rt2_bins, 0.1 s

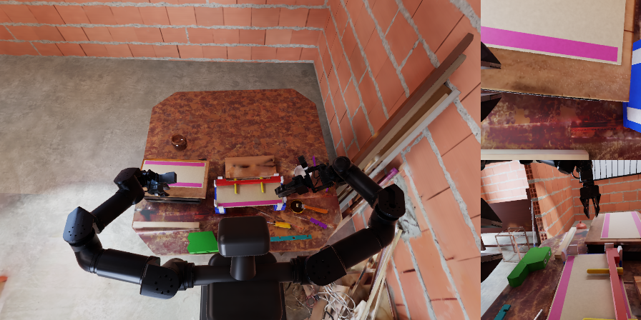R 341 -179 262, -17 90 -41, -4 -42 -91, 28. L 422 367 136, 6 -24 -97, -100 -3 -6, 26. Camera -90 4 1328, 49 -1 -87, -4 -100 -1

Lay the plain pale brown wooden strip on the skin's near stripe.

0 128 128 128 128 128 128 185 111 134 123 125 129 127 189
